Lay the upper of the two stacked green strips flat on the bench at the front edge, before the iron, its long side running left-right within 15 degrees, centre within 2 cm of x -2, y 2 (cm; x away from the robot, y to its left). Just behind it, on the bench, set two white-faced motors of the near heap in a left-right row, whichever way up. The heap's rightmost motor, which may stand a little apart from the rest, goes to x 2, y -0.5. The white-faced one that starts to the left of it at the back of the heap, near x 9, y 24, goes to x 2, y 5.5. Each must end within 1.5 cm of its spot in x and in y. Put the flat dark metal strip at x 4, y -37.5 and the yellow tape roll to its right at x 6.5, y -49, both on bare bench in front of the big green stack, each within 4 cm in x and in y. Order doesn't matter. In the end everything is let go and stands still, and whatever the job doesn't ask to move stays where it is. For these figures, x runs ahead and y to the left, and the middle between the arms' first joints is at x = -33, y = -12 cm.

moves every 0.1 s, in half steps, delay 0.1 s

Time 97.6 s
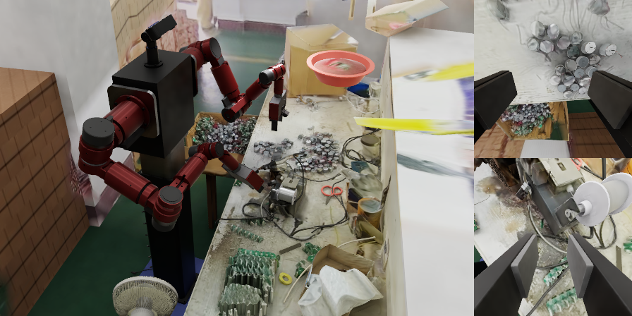C534 R520788616552581527562486423030e445741541 L547790739501600503467503406078e506769756

R554540450511516502500e491504486
R572552418514522503500e487504481
R585556390515526501500e486504480
R587552367516530496500e483504478
R581544351512532491500e483504478
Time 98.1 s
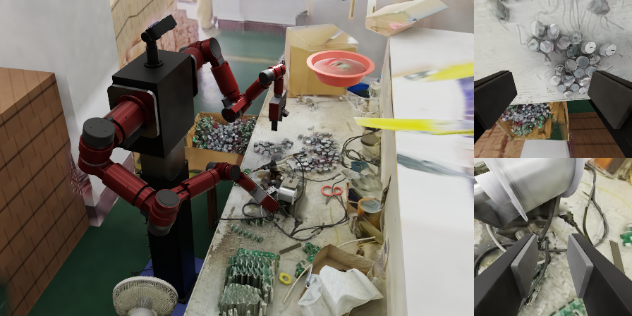C534 R538799596557577528547497412030e443741537 L547790739501600503467503406078e506769756

R567532354508530488500e485504482
R546522376505524490500e489504487
R525512423502514495500e493502492
R509504471e499500498
R500500496
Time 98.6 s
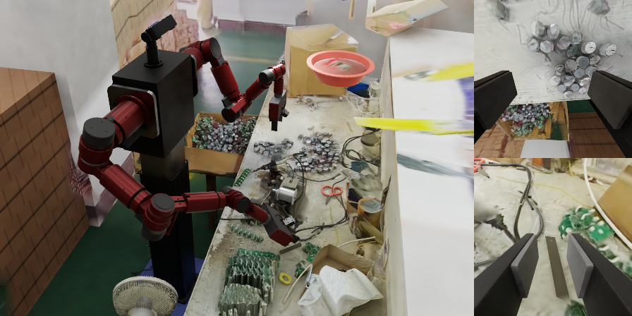C534 R552805567568571520528500404030e440742533 L547790739501600503467503406078e506769756

hold
hold
hold
R500510500
R500518500
R500516500
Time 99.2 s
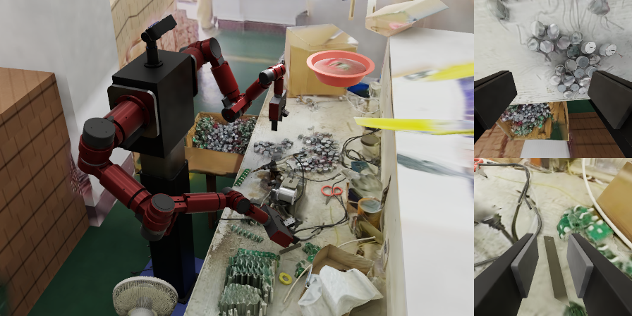C534 R552806566568571520528500404030e440743534 L547790739501600503467503406078e506769756

R500514500
R500514500
R498514501
R498510501
R500510500e506492498
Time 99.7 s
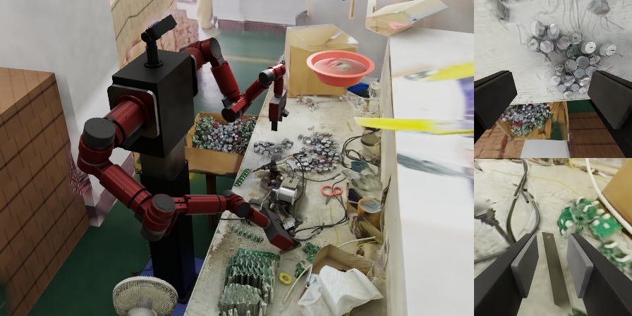C534 R552810566568571520528501404030e440744535 L547790739501600503467503406078e506769756

R500510500498502501500e506490500
R501508497
R500508500
R500508500
R500506500
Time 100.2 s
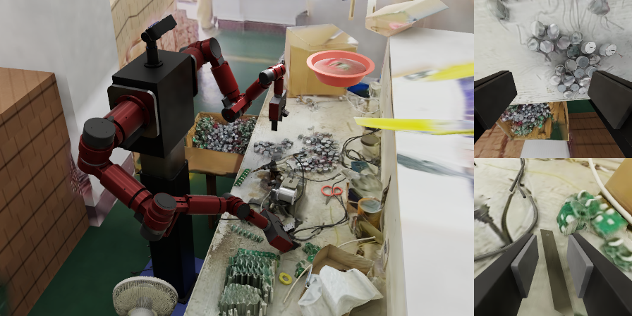C534 R552812566568571519527500404030e441743535 L547790739501600503467503406078e506769756

R500504500
R500506500
R499506503
R499506503e503490497
R500506500e505488496
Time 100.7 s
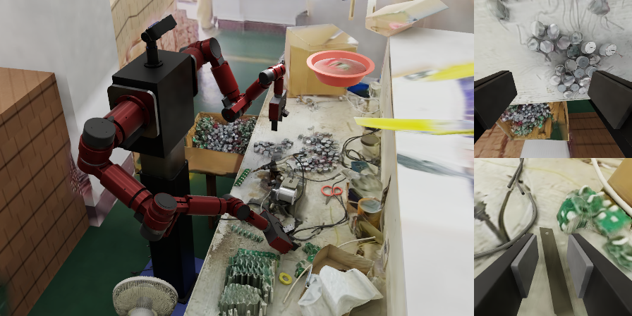C534 R552814566568571519527500404030e441744536 L547790739501600503467503406078e506769756

R500502496
R500502500
R500504500
R500506500
R500504500
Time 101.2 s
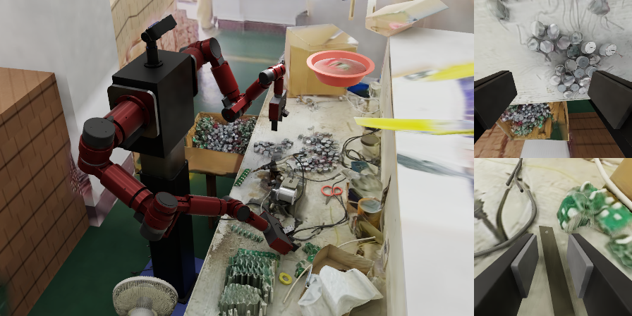C534 R552815566568571519527500404030e442742536 L547790739501600503467503406078e506769756

R500504500
R500504500
R498504501
R499504503
R501504502
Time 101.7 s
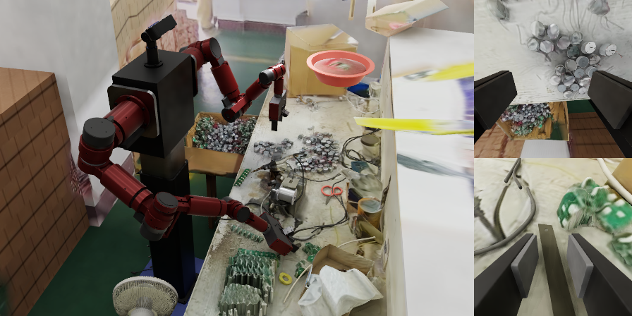C534 R552816566568571519527500404030e442743536 L547790739501600503467503406078e506769756

Re504492499
Re503490497
hold
hold
hold
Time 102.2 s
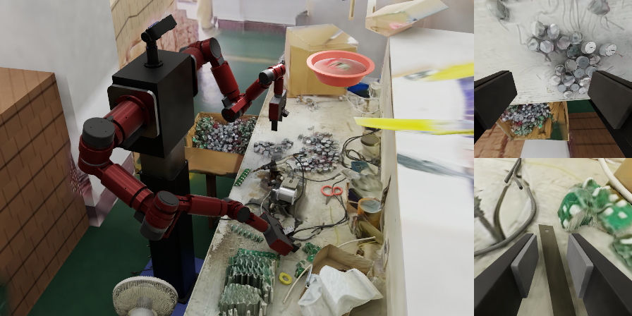C534 R552816566568571519527500404030e442742537 L547790739501600503467503406078e506769756

R497502499502500499495
R497502499502500499495
R500502500500500500493
R500500500500500500493
R498500501500500500493
R499500503500500500493
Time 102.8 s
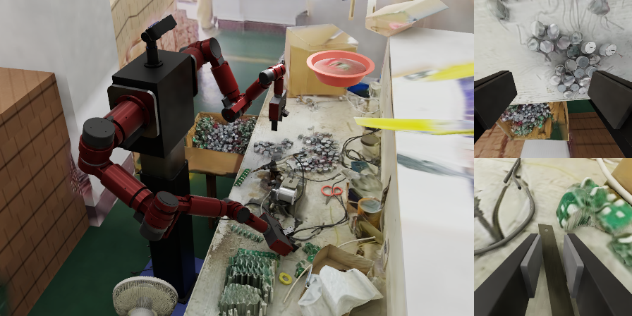C534 R552816566568571519527500404020e442742536 L547790739501600503467503406078e506769756

R499500503500500500495
hold
hold
R500490500500500500507
R500478500
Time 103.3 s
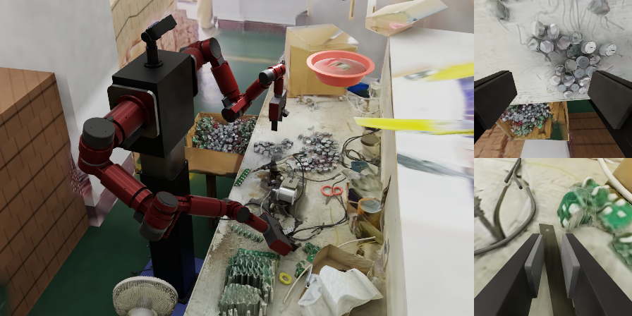C534 R552816566568571519527500404018e442742536 L547790739501600503467503406078e506769756

R499474498
R496476500
R489478500
R485480501
R484482502
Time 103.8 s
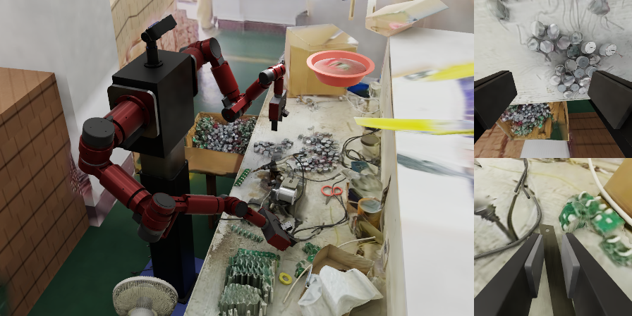C534 R550810567568571519527500404018e440741532 L547790739501600503467503406078e506769756

R481482501
R483482500e478518487
R484482502e478522491
R482484504
R482484502
